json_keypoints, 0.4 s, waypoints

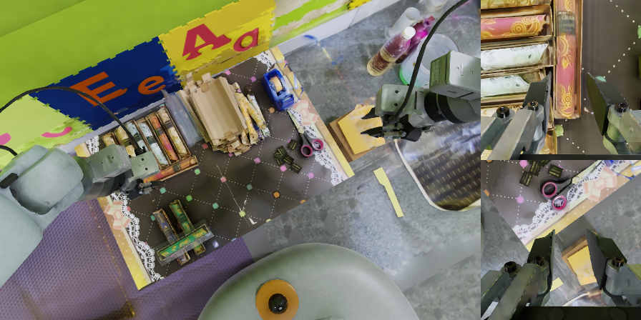R 362 -306 172, 21 27 -94, 83 -56 2, 28. L 485 127 26, -1 -31 -95, -100 6 0, 31. Camera 321 -17 753, 15 -7 -99, -45 -90 0
{"right": {"points": [337.2, -338.8, 285.0, 342.2, -292.8, 171.8, 381.5, -319.6, 172.6]}, "left": {"points": [486.9, 163.9, 140.0, 460.1, 128.0, 25.9, 510.6, 125.1, 26.1]}}

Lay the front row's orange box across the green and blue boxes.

{"right": {"points": [337.5, -338.8, 285.2, 342.3, -292.7, 172.0, 381.8, -319.6, 172.8]}, "left": {"points": [486.6, 164.1, 131.0, 463.0, 128.2, 17.0, 505.0, 125.9, 16.8]}}
